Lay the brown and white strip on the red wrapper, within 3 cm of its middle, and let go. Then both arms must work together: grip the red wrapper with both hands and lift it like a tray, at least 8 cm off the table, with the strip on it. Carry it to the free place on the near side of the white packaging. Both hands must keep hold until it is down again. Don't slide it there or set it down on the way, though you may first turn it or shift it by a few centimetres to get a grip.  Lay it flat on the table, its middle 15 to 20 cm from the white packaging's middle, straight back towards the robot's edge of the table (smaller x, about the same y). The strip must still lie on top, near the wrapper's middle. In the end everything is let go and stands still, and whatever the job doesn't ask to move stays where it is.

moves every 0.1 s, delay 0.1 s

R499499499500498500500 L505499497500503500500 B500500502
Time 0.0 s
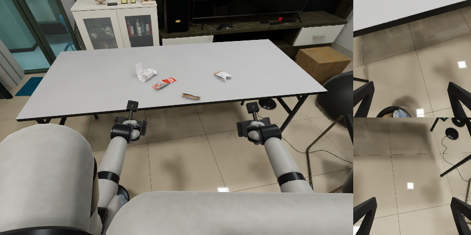C547 R586655382515567573597477502089e575601265 L448654383491567574598518495089e454601265

R500498498499497500500 L512499494499506499500
R497497496498492501500 L524498488498511499500
R496498494498489502500 L532499483497515498500
R497497493498488502500 L535500480496518498500
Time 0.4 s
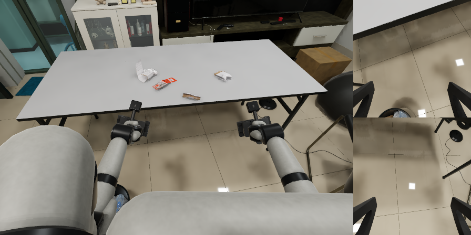C547 R585653381509568573597478509089e577600264 L454652381499567574597519485089e452601263

R496498491497488502500 L533500479496518499500
R496499494498492502500 L522500485497512499500
R497499494498492502500 L523499485497512499500
R495499493497490502500 L530499482496515499500
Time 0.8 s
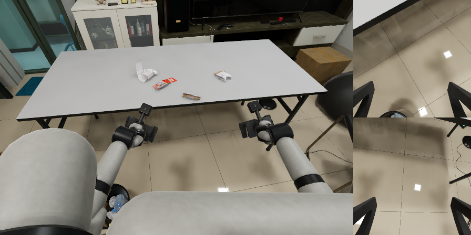C547 R584652380499569572596480521089e583598262 L465652376514569571592517466089e446600259

R497498494498492501500 L526499486497512499500
R497497495498491501500 L523499486497512499500
R494496495498489502500 L527497483497515499500
R497496496499492502500 L525496487498512499500
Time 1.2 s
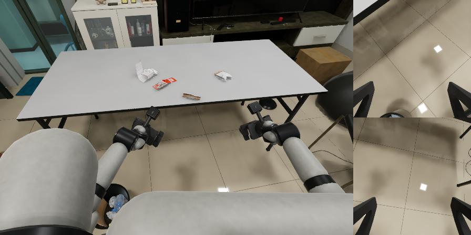C547 R582652376487573568593484534089e589596261 L476652369528572564584514447089e441597258

R497493498500491502500 L523496488498512499500
R495492497499489502500 L529495485498515499500
R497494498499492501500 L525494488499512498500
R496493498500491501500 L524494488498512499500
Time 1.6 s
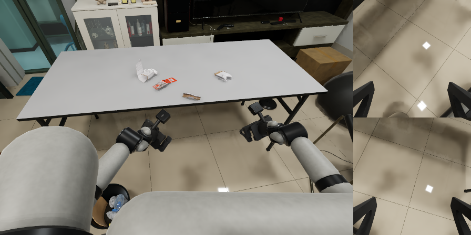C547 R581651375478574564589487545089e593593260 L485651364538574556574512434089e438595258

R493493496499489502500 L528495485497516499500
R497495497499492502500 L525494488498513499500
R497493498499491502500 L522494489499512499500
R495493496499489502500 L528495485498515499500
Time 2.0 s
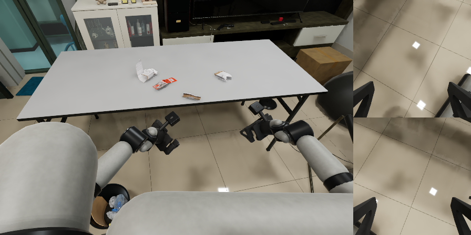C547 R579649373468574559583491556089e597590260 L495649359549575545561509421089e435592261

R498495497499492501500 L526495487498512498500
R498496497498492501500 L523495489499512499500
R496496494498489502500 L528494485498516499500
R499495496499492501500 L525495486498513499500
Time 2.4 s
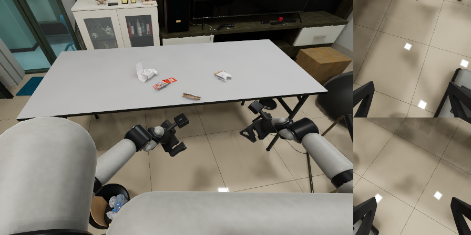C547 R577647372459574553575494566089e600587260 L506647353557575534545506411089e434589264

R501490497499493501500 L520491490498511499500
R498485495498491502500 L525486487498513499500
R499484497499492501500 L525486488498512499500
R498476499499492501500 L525477488498512499500
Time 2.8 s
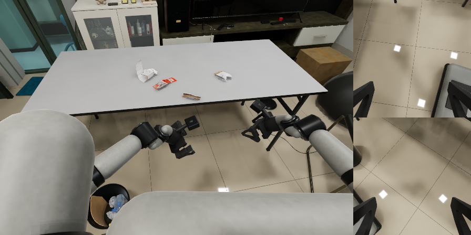C547 R577645369453575547568497573089e603584261 L513645349562575523531503405089e434587268

R496468497499491502500 L529466486498514498500
R498470499500493501500 L526467489499512498500
R502478500500496500500 L517477493499508499500
R502490499 L509489494499504500500
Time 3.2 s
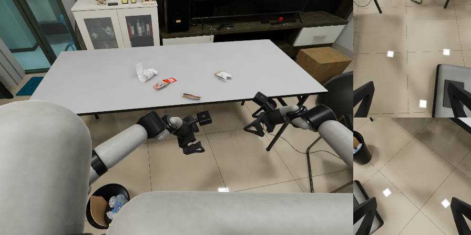C547 R575635368446575540559500580089e607579262 L523634344566575510513502401089e434583273

R502495500 L506496495
R502496501 L504498496
R502497501 L503499497
R502497501 L503499497
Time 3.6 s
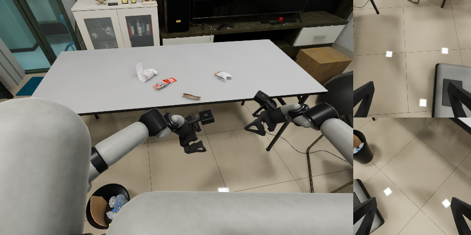C547 R575634368446575539559500581089e608578262 L524633344566575509511502401089e434582275

R502497501 L503499497
R502497501 L503499497
R501498501 L503499498
L501499499
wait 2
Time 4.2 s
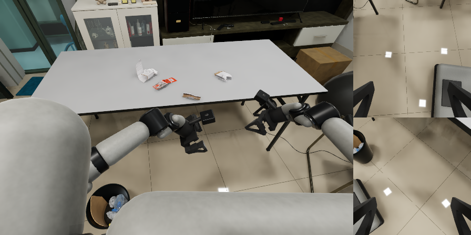C547 R576633368446575539559500581089e608577262 L525633343566575508511501401089e434582275

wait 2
B505499504
B510498507
B515498509
B518497511
B519496511
B519496511
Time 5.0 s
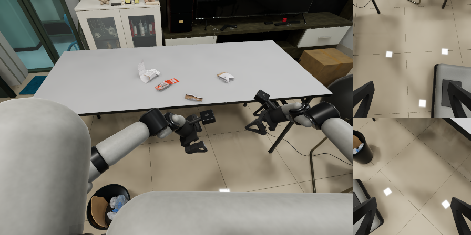C547 R575636371446575539559500581089e607581264 L524636346566575507510501401089e433585278

B519496511
B519496511
B519496511
B519496511
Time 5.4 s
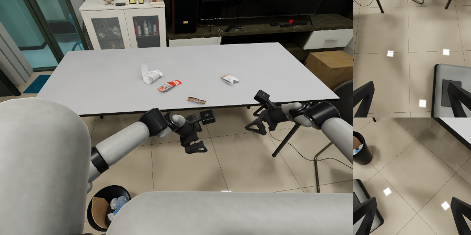C547 R574636372447575540559500580089e605581265 L524636348566575507510501400089e432585280

B519496511
B519496511
B519496512
B519496512
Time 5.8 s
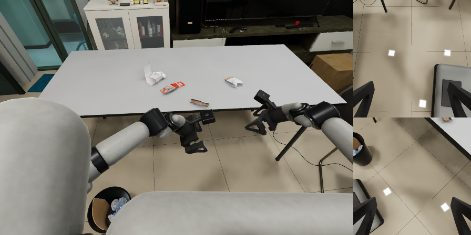C547 R571635370447575540559500580089e602579263 L521634345566575507510501400089e429584278

B519496512
B519496511
B519496511
B519496511
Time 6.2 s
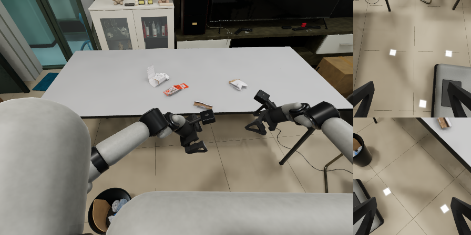C547 R574637371446575539558500581089e607581264 L524636346566575508511501401089e433586277

B519495511
B519495511
B519495511
B519496511
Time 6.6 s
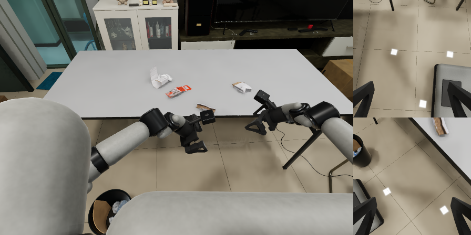C547 R576635367446575539559500581089e607579260 L525634342566575507510501401089e434584274

B518496511
B518496512
B518496512
B519496511
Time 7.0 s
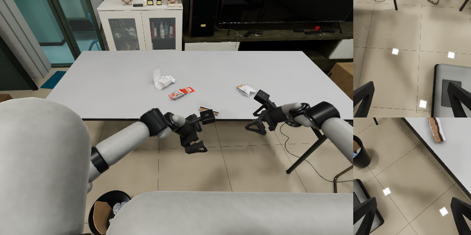C548 R574635372446575539558500581089e606580266 L523635347566575508511501401089e433584278

B519496511
B519496511
B519496511
B519496511
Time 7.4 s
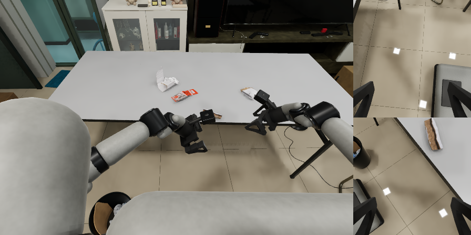C547 R576637372446575539559500581089e608582266 L526637347566575508510501401089e435586279

B519496511
B519496511
B519496511
B519496512
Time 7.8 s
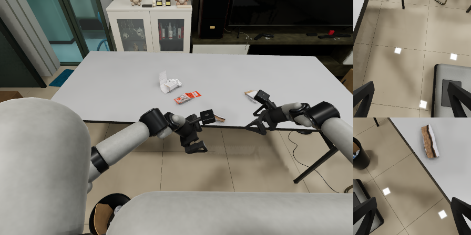C547 R575635371447575540559500580089e607580264 L525635346566575507510501400089e433584278

B519496512
B519496511
B519496511
B519496511
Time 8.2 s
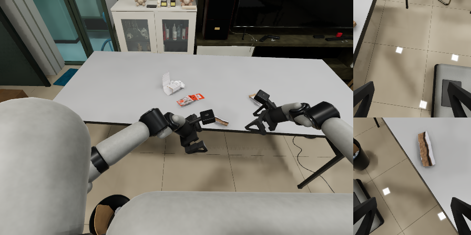C548 R572636370446575539558500581089e605581264 L522636345566575508511501401089e431585276

B519496511
B519497511
B519497511
B519497511
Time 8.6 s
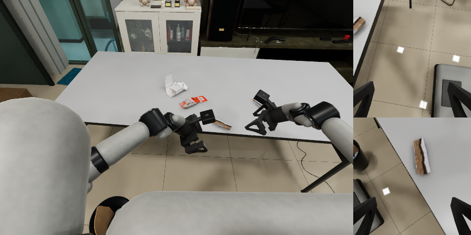C547 R570636374446575539559500581089e602580267 L520636349566575508510501401089e429585281

B519497511
B519497512
B519498512
B519498511
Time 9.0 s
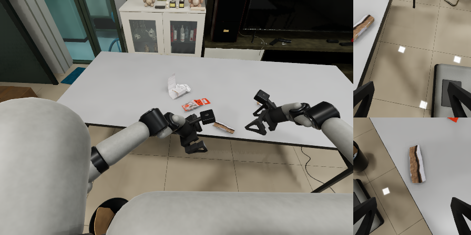C547 R574637370446575539559500581089e605581263 L523637345566575507510501401089e432586278

B519498511
B519498511
B519497511
B519497511
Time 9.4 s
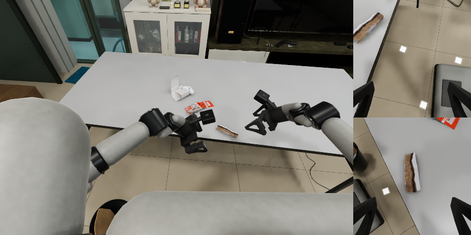C547 R576635370446575539559500581089e608579264 L525634345566575508511501401089e435584277

B519497511
B519498511
B519498512
B519498511
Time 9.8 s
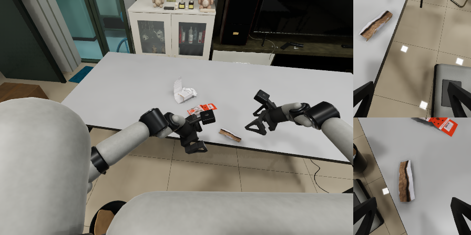C547 R576635372446575539558500581089e608580265 L526635347566575508511501401089e435584278

B519498511
B519498511
B520498512
B515498508
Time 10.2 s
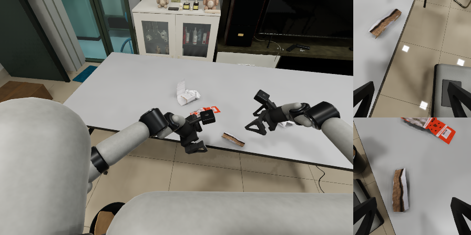C547 R575637371446575539558500581089e608581265 L524637346566575508511501401089e434586277

B510499504
B505500501
hold
hold
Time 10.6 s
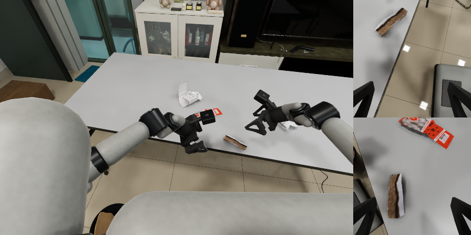C548 R577639372446575538558500582089e610584266 L527639346566575509512501401089e437588277

hold
R498506497500499500487
R496512495500498500487
R493523491500497500479
R492536486499497500486
R491534486498498501493
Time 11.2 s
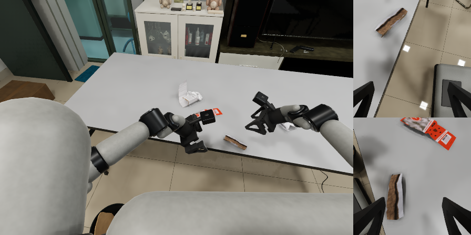C548 R575643371445574538555498584064e610584265 L527639346566575509512501401089e437588277

R493527488499499501494
R494521492500498500494
R495520493
R495519493
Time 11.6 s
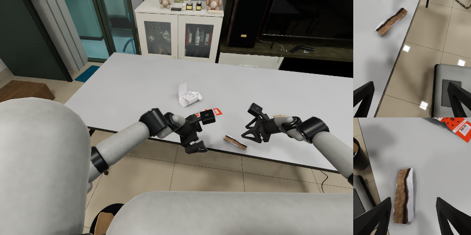C548 R573651367443574535552500585054e608588264 L527639346566575509512501401089e437588277

R496515495500499500500
R497511496
R497511496
R497510496
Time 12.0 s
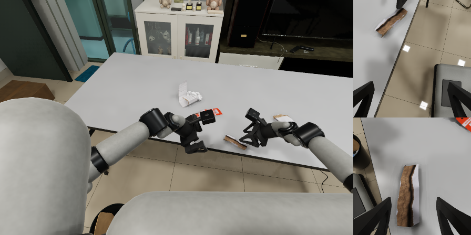C548 R572656365442574534551501586054e606589264 L527639346566575509512501401089e437588277

R497512495
R497512495500499499500
R498511495
R498507497
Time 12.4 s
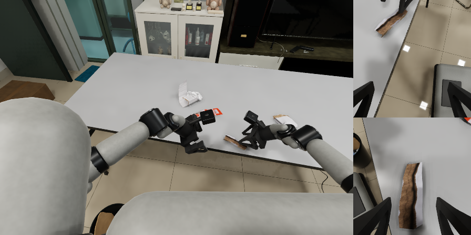C548 R571659364442574533550500587054e606590264 L527639346566575509512501401089e437588277

R499505499
R499504499
R499504499
R500503499
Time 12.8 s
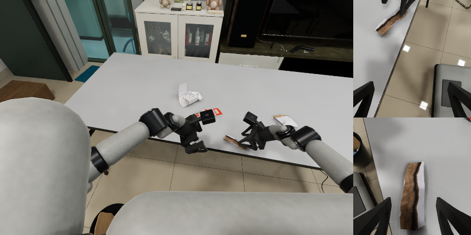C548 R570660364442574533550501587054e605590264 L527639346566575509512501401089e437588277

R499503499
R500503499
R500502499
R500502499
hold
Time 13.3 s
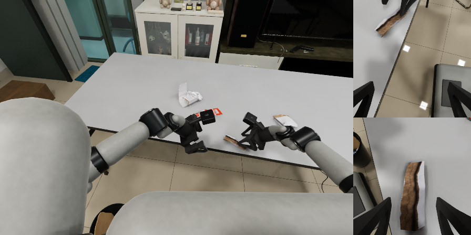C548 R570660364442574533550500587054e605591263 L527639346566575509512501401089e437588277

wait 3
R496503502500501500500
R492506504
R490511505500502501500
R493514506
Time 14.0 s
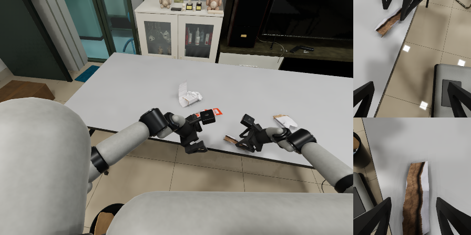C548 R568664364442575533551501586054e603592264 L527639346566575509512501401089e437588277

R496511507
R497509506
R499503505
R500500500 B500500500
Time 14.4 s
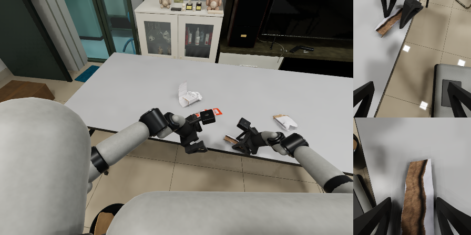C548 R567669364442574534552501586054e600594266 L527639346566575509512501401089e437588277

R500500500
hold
hold
R501499501
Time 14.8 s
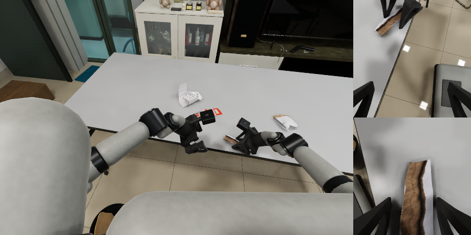C548 R567669365442574535552500585054e600595266 L527639346566575509512501401089e437588277

R502498503499500499500
R502498503499499499471
R501499501499499500471
R501498501500500500484
R500498501500500500490
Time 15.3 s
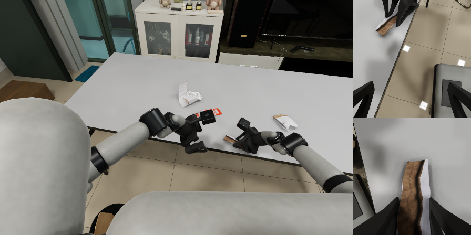C548 R567669365443575535552500585035e600594266 L527639346566575509512501401089e437588277

R500498501499500500490
R500497501499500500491
R500492501
R500486500500499500490
R496479493501494501490
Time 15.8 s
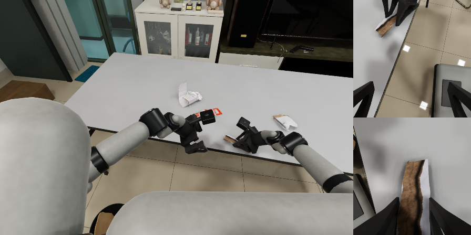C548 R567668365443575534552500585034e600594266 L527639346566575509512501401089e437588277

R496478485500491500490
R493483477499487500490
R490488472499484500490
R487491469499482500490
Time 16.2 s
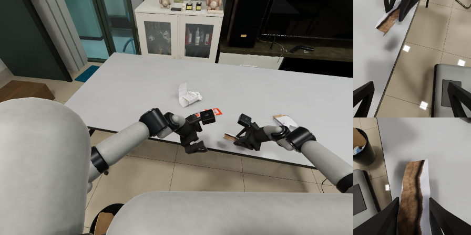C548 R565660362440574529542499591034e605590264 L527639346566575509512501401089e437588277

R486491468499482500490
R487490469499482500490
R488489470499482500490
R488486471499483500490
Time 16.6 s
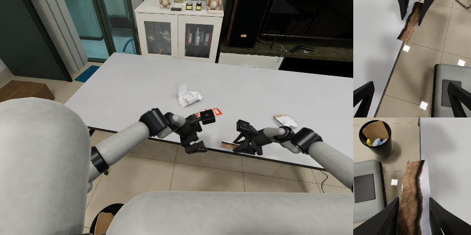C548 R559655349434574511516500599034e611585261 L527639346566575509512501401089e437588277

R489484471499483500490
R490473475499486500490
R492464480499488500490
R495467487500491500490
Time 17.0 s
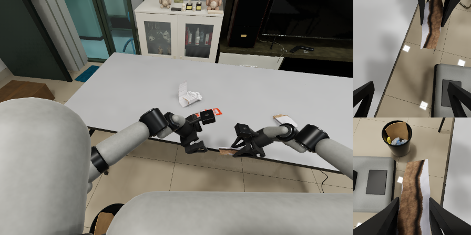C548 R553647339433574496495501600034e615579260 L527639346566575509512501401089e437588277

R501475493500495499490
R502485498
R502493500
R502497501
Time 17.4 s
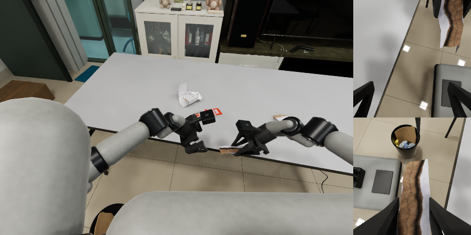C548 R552639336433574492489501599034e618573259 L527639346566575509512501401089e437588277

R502497501
R502497501
R502497501
R502497501
R500498500
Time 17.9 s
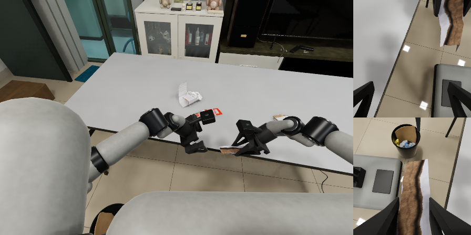C548 R553639336433574491489501599034e618573260 L527639346566575509512501401089e437588277

hold
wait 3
B504498504
B509496507
B513494509
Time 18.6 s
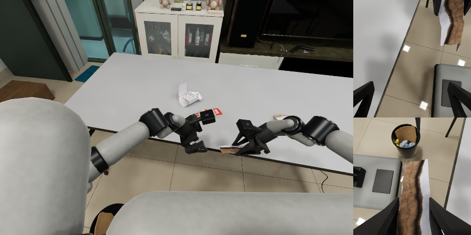C548 R553639336433574491488501599034e619573260 L526639346566575509512501401089e437588277

B516493509
B517492510
B517492510
B517491510
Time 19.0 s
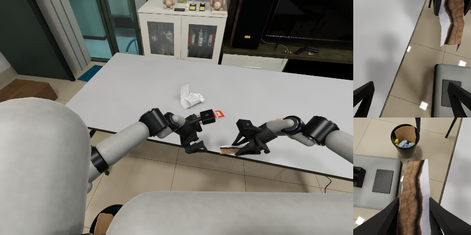C548 R547635336433574492490501599034e611569259 L521635347566575508510501401089e430585279

B517491509
B517491509
B518492510
B518492510
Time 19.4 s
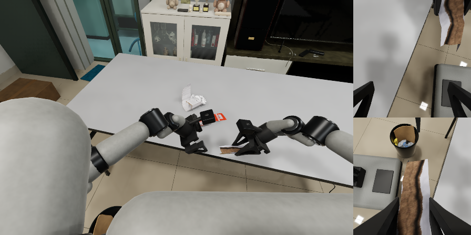C547 R550637335433574493490501600034e614571258 L524637346566575507510501401089e433586278

B518492510
B517492510
B517492510
B517492510
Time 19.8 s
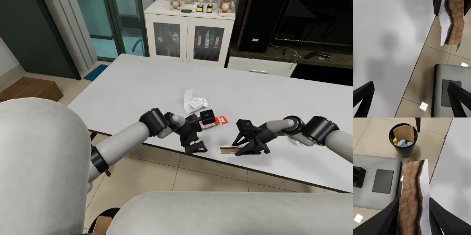C548 R552639334433574493490501600034e616573257 L526639346566575507510501400089e435588278

B517492510
B517491509
B517491509
B517492510
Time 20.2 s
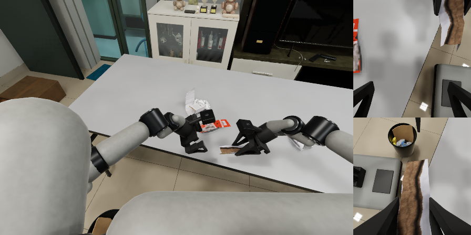C547 R551634335433574492490501599034e616568258 L525634346566575508510501401089e434584278

B517492510
B517492510
B517492510
B518492510
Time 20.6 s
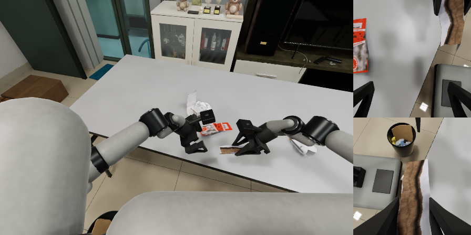C548 R549641333433574493491501600034e613575256 L523641345566575507509501400089e431591277

B518492510
B518492509
B518492509
B518493510
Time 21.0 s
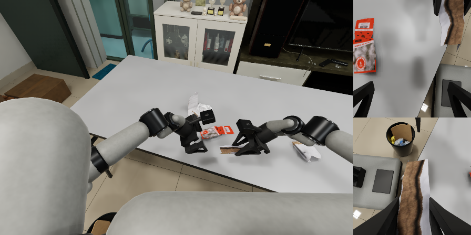C548 R552637336433574492489501599034e617571259 L526638347566575508511501401089e436587278

B518493510
B518493510
B518493510
B518493510
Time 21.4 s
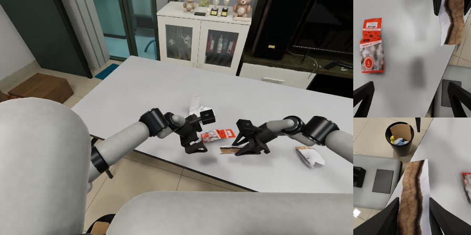C547 R552634335433574492489501599034e617568258 L526634345566575508511501401089e435584277

B518493510
B518493510
B517493509
B517493509
